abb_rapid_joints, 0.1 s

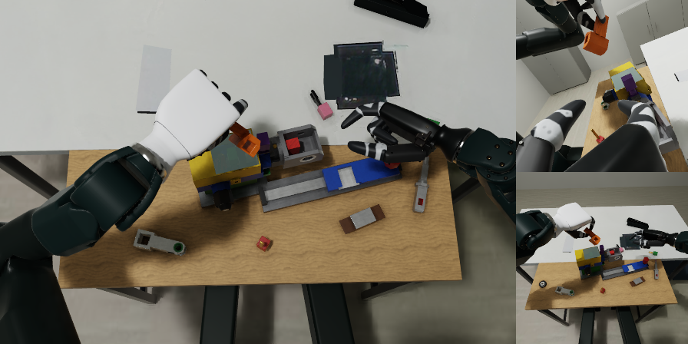R joints -55 -52 43 4 53 27 19, 476 -93 247, -20 98 -10, 90 14 -42, 33, tips 8 70 188, 24 122 187, 7 87 132, -14 98 127, -34 112 121. L joints -70 38 -30 -24 39 12 -58, 471 83 297, 28 -37 -89, 75 -49 44, 14, tips 12 106 179, 1 131 194, 15 94 146, 37 102 140, 57 114 131. Camera 180 39 1017, 29 0 -96, 1 -100 0
T_ROB_R: MoveAbsJ [-54.8,-51.8,43.1,4.1,52.6,27.0,18.7], vmax, fine, tool0;
T_ROB_R: g_MoveTo 33.3;
T_ROB_R: Set_thumb [8.3,69.7,188.4];
T_ROB_R: Set_index [24.2,122.4,186.7];
T_ROB_R: Set_middle [7.1,87.2,131.7];
T_ROB_R: Set_ring [-14.4,98.1,126.9];
T_ROB_R: Set_little [-33.8,112.1,120.9];
T_ROB_L: MoveAbsJ [-69.6,38.3,-30.2,-24.3,39.2,12.1,-58.4], vmax, fine, tool0;
T_ROB_L: g_MoveTo 14.2;
T_ROB_L: Set_thumb [11.5,105.5,179.4];
T_ROB_L: Set_index [1.4,130.6,194.0];
T_ROB_L: Set_middle [15.2,94.1,146.0];
T_ROB_L: Set_ring [37.0,101.9,139.6];
T_ROB_L: Set_little [57.1,113.6,131.4];

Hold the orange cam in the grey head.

T_ROB_R: MoveAbsJ [-61.0,-49.6,49.9,9.5,57.6,25.9,20.5], vmax, fine, tool0;
T_ROB_R: g_MoveTo 40.1;
T_ROB_R: Set_thumb [8.2,69.9,188.4];
T_ROB_R: Set_index [24.1,122.2,186.7];
T_ROB_R: Set_ring [-14.4,98.2,126.8];
T_ROB_L: MoveAbsJ [-70.8,34.4,-34.4,-22.0,42.5,9.4,-56.2], vmax, fine, tool0;
T_ROB_L: g_MoveTo 0.0;
T_ROB_L: Set_thumb [11.5,105.4,179.5];
